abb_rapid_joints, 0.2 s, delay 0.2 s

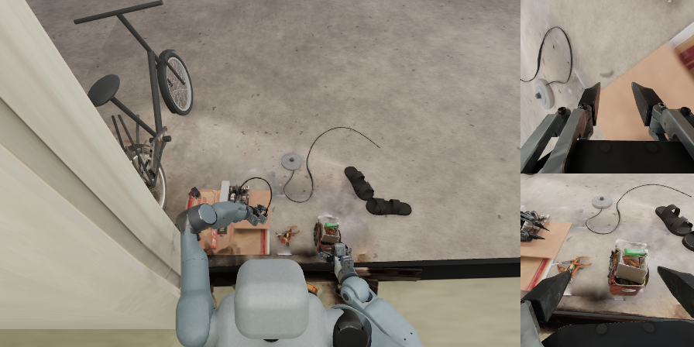R joints -115 32 43 138 60 -19 29, 383 -282 283, 82 9 -57, 12 -99 1, 101. L joints -27 -80 122 -63 -33 -10 1, 636 12 99, 38 -47 -80, -61 52 -60, 39. Camera -102 11 1548, 57 2 -82, 0 -100 -2
T_ROB_R: MoveAbsJ [-115.1,31.8,43.2,138.3,59.9,-18.5,28.5], vmax, fine, tool0;
T_ROB_R: g_MoveTo 101.4;
T_ROB_L: MoveAbsJ [-26.6,-79.6,121.5,-62.6,-32.7,-10.2,0.9], vmax, fine, tool0;
T_ROB_L: g_MoveTo 38.7;

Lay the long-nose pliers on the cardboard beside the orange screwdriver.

T_ROB_L: MoveAbsJ [-22.1,-82.3,109.4,-63.7,-55.9,7.3,0.4], vmax, fine, tool0;
T_ROB_L: g_MoveTo 39.8;
